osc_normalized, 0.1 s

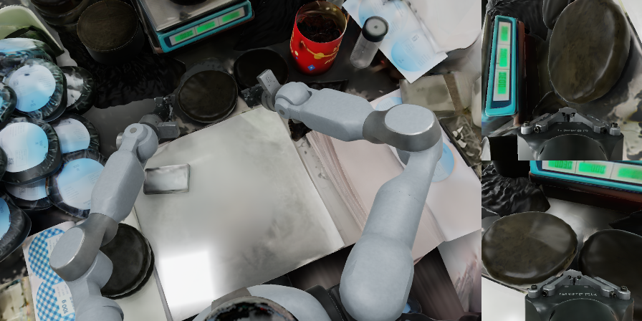R 675 -284 56, 64 21 -74, 32 -95 0, 0. L 754 -73 53, 65 -49 -58, -60 14 -79, 0. Camera 78 -15 1277, 30 -13 -95, -40 -92 0

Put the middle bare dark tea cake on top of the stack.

[0.001, 0.001, -0.009, 0.000, 0.000, 0.000, 1.00, -0.003, 0.003, -0.008, 0.004, 0.000, 0.000, 1.00]
